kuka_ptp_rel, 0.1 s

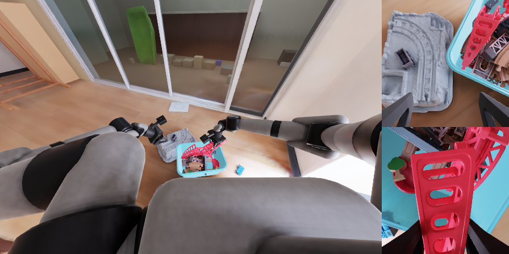R joints -45 36 -68 -92 -22 16 -68, 463 -85 193, -11 10 -99, 88 48 -5, 36. L joints -2 82 -14 -130 39 30 -32, 461 220 281, 33 -52 -79, -84 -54 0, 65. Torso joints 40. Base. Camera 62 58 772, 70 0 -72, 0 -100 -1

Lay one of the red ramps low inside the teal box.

R: PTP_REL {A1 0.00, A2 2.53, A3 -0.53, A4 -0.94, A5 -2.62, A6 -7.08, A7 3.13}
R: GRIP(0.0)
L: GRIP(66.0)
